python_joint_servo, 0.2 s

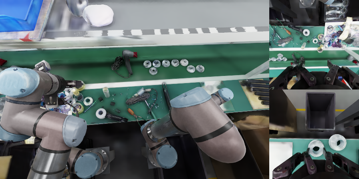R joints 22 -80 126 -136 -90 -68, 288 -573 41, 0 0 -100, 0 100 0, 54. L joints 72 -125 112 -101 -81 -15, 375 271 407, 44 3 -90, 0 100 3, 87. Camera 73 -3 968, 41 -8 -91, -9 -99 5
right.servo_j([0.376, -1.393, 2.204, -2.376, -1.575, -1.182])
right.gripper.move(0.054)
left.servo_j([1.250, -2.186, 1.963, -1.770, -1.407, -0.267])
left.gripper.move(0.087)

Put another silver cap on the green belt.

right.servo_j([0.377, -1.382, 2.212, -2.394, -1.575, -1.180])
right.gripper.move(0.014)
left.gripper.move(0.088)
